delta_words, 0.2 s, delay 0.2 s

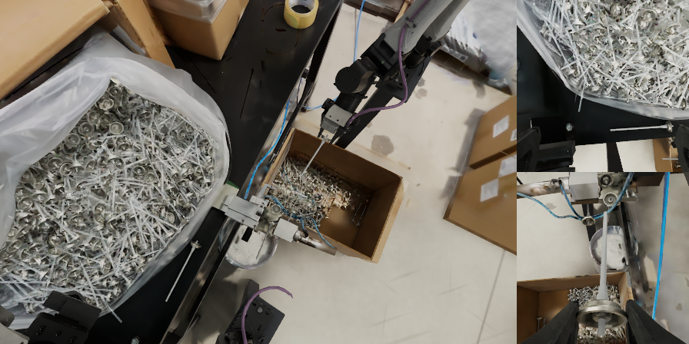R 188 747 283, -38 69 -61, -85 0 53, 31. L -304 470 -122, -41 88 26, 52 -1 86, 90. Camera 783, 0 97 24, 100 0 0

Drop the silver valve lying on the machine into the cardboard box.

R right 3 up 2 tipnear 1 ccw 1 close 11 L right 0
